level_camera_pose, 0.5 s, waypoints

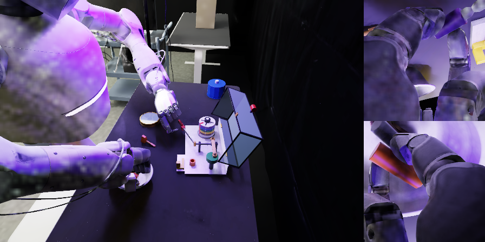R -163 615 468, 1 100 0, -55 0 -83, 11, tips -45 -82 191, -42 -104 196, -27 -77 97, -7 -80 92, 12 -87 82. L -54 604 684, 23 91 -33, 49 -41 -77, 9, tips -43 82 186, -42 105 191, -27 81 97, -7 82 90, 12 88 79. Camera 653, 0 63 78, 100 0 0
R459654367501600500445500417011t500500500i500500500m500500500r500500500l500500500 L486651421523591467549459423009t500500500i500500500m500500500r500500500l500500500

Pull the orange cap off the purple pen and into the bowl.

R459652367501600500445501417026t497506502i498495502 L486651421523591467549459423000
